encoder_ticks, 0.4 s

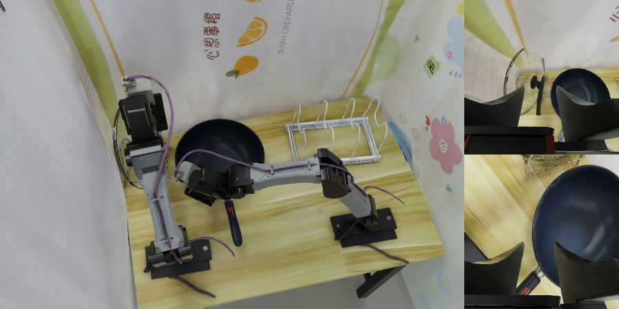R joints 81 124 110 -38 28 8, 158 202 130, 54 46 -70, 80 -53 27, 51. L joints 6 63 101 -62 3 1, 262 327 416, 91 3 -40, 4 -100 0, 55. Camera -446 211 1362, 50 -8 -86, -17 -99 0
2971,3457,3297,1612,2363,2142,51,2113,2763,3198,1340,2082,2064,55

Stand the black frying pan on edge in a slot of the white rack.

2958,3514,3272,1689,2350,2121,50,2121,2756,3202,1340,2076,2056,56
